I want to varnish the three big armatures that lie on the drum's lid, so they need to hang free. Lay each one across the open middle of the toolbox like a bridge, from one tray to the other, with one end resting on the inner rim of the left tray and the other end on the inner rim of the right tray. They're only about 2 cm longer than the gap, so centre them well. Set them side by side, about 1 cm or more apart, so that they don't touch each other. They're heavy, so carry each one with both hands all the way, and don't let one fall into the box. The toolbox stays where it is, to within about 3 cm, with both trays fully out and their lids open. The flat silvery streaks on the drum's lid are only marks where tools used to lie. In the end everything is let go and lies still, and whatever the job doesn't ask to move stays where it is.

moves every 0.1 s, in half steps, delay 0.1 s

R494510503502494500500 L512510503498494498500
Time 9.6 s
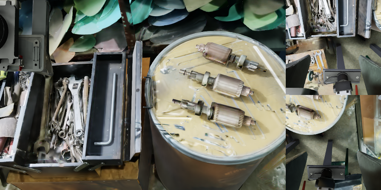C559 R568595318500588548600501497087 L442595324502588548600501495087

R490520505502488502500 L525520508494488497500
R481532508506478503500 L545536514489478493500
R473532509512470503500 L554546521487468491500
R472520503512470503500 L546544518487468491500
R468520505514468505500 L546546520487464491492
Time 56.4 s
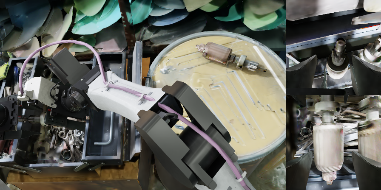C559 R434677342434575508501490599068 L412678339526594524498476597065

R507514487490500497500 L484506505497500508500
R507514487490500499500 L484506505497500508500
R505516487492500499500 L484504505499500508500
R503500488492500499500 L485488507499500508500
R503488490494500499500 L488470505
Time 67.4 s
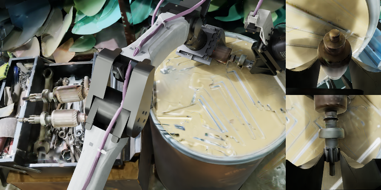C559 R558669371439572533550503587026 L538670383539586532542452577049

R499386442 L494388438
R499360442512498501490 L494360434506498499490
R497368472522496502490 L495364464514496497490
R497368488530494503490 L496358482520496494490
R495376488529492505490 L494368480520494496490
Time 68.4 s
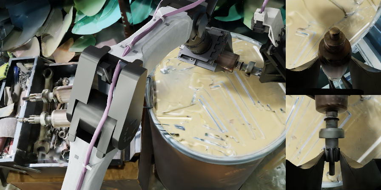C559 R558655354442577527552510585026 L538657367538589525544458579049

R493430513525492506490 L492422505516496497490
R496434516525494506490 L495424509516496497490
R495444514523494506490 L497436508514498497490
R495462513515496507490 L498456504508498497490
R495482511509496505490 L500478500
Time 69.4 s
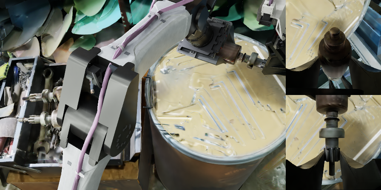C559 R558647355439572533549502587026 L537648368537587532542453577049

R463500495498496502490 L467496487500498498490
R442502485496494502490 L439500476498494500490
R428502477494494501490 L425500467496494500490
R423504469494496499490 L420500459496496500490
R449506473494500497490 L449502467
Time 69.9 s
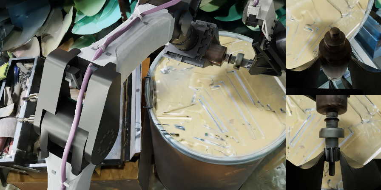C559 R548645354435570529543503590026 L527647366535587535537453580049

R451510470492500497490 L451506466496502498490
R447516467489500495490 L446512463494502499490
R432518460487498495490 L429514454492500499490
R449516469489502495490 L448512463494502499490
R451514468489502493490 L450510464496502498490
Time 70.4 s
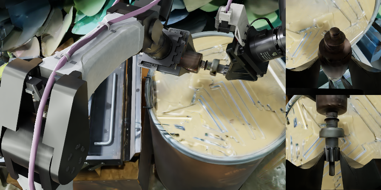C559 R534645351432569524537504593026 L512646360531588535531455584049

R449516467489502493490 L446510463496502496490
R434518462487500493490 L434514456494502497490
R451520468489502493490 L450514464494504499490
R455520468489504493490 L452514464494504497490
R450520464489502491490 L448514461494504497490
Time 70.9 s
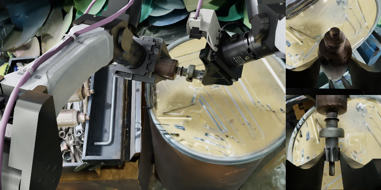C559 R521644347430569519531505595026 L498645356529589536526456586049

R436522460487500491490 L433514454494502497490
R453520468489502491490 L452512464494504497490
R455522468489504491490 L454514464494504497490
R451522466489502491490 L448514463494504497490
R436524464489500491490 L434514456494502497490
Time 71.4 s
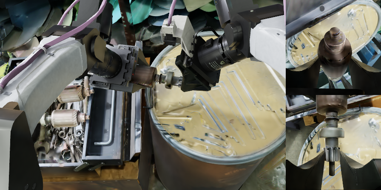C559 R508643343429569513525507597026 L485645350526590536521458588049

R455524468489504491490 L452514464494504497490
R455524470489502491490 L453514466496504496490
R449526473489502489490 L446516465496502496490
R435526468489500491490 L432514460494500497490
R450524479491502491490 L447512471
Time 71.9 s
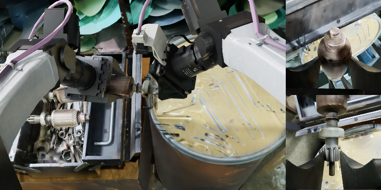C559 R495643338429570507520510598026 L471645343525590535516461590049

R448528483491502491490 L447514475496502498490
R442534481489500489490 L439520472496500498490
R428538477487498491490 L424522465494498501490
R444538481489500491490 L443522471
R446536481489500491490 L445520473494500501490
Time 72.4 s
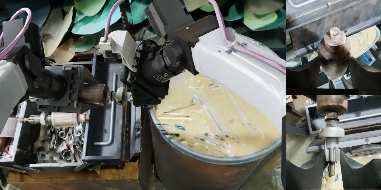C559 R481642333428569502513511599026 L457644338523591535511462592049

R442536481489500489490 L439520470494500499490
R425536475489498489490 L424520463494498499490
R446538481489502489490 L445520471
R450542481489502489490 L447524473496502498490
R442544481491502489490 L441526471496502498490
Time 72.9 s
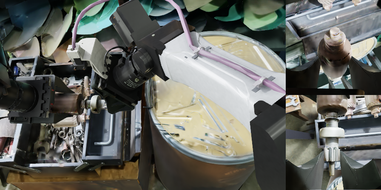C559 R468642330427569496507513599026 L444644333521592534505464593049

R428548477489500489490 L426528465494500499490
R450546481489502487490 L447528473494502499490
R454560484491504487490 L454540478496506498490
R452572484491506487490 L452554478496506496490
R440586478489506485490 L439566472494506497490
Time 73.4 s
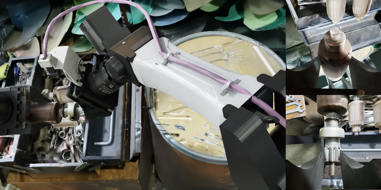C559 R455643326427568491500514599026 L431645327517592535499464593049

R458580482489508485490 L458562478493508495490
R466580485490510483490 L468562481495510494490
R471578491493510485490 L473560488497510494490
R469580493495510484490 L471560487497510494490
R475578488493510485490 L477560486495510494490
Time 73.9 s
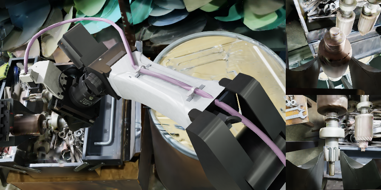C559 R444650323427567487497516599026 L421652323516593534497466594049

R481574490493510485490 L483554488497510494490
R486568495495510484490 L487548491499510494490
R494560497495510484490 L495542492499510494490
R498560498495512484490 L497540494499512494490
R498562498495512484490 L498542496499512494490
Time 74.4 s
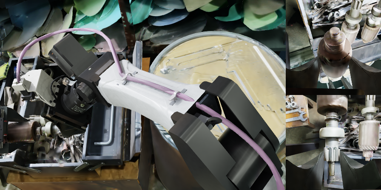C559 R440654321427567486496517599026 L416656321515593533495467594049

R496564498495512484490 L496544496499512494490
R496566498495512484490 L496546496499512494490
R496566498495510484490 L498544496499512494490
R500560498495510484490 L502540496499510494490
R504556498495512484490 L504536496499512494490
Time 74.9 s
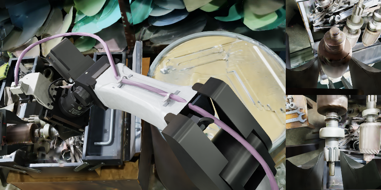C559 R438657321427567486496517599026 L414658321516593533495467594049

R506554497497512484490 L508532495499512494490
R506552499495512484490 L508532497499512494490
R508552499495512484490 L508532497499512494490
R508552499497512486490 L508532497499512494490
R508548499497510486490 L508526495500510496490
R510536499497508488490 L510514495500508498490
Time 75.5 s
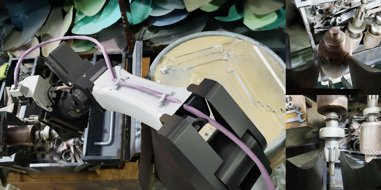C559 R437659321429569486498517598026 L413661321517593532496468595049

R512528501497506490490 L512504497500508496490
R512524503497506492490 L512500499502506496490
R513522505499504494490 L510498499502506496490
R513520507499504494490 L510496499502506498490
R513518505499504494490 L510496501
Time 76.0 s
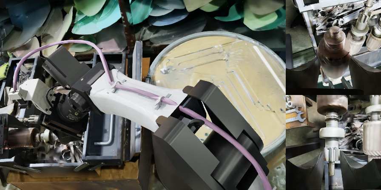C559 R437661320430570486500519598026 L413663321517593531498469595049

R508518503 L508494501
R508516503 L506494503
R509516505 L506494503
R509514505 L506494503
R509514505 L506494503
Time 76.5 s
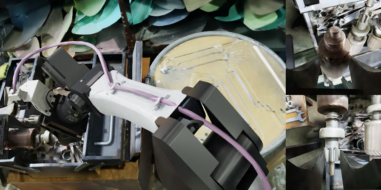C559 R437661319430570486500519598026 L413663321517594531499469595049

R509514505 L506494503
R506512503 L504494504
R511524505 L509508505
R513536505 L511520505
R516552504 L514538505501498494490
R520560504499502494490 L518546504501498492490
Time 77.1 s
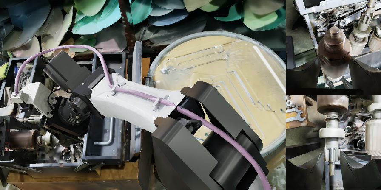C559 R437664319430570487500519598026 L413665320516593532500468595049

R519550506499502494490 L518536504501498492490
R515544509 L516532504501498494490
R511540511 L511526509501498494490
R511536511 L511522509501498494490
R513536509 L513524507499496492490
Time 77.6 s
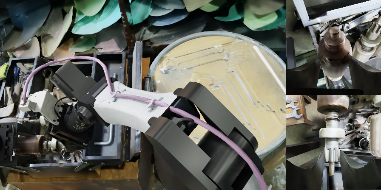C559 R438671318431571486500519598026 L414673320517593531501468595049

R511534511 L511522507501496494490
R511534511 L511522507501496494490
R511530509 L511518505501496494490
R511528509 L511518507501496494490
R511530509 L511520505499496494490
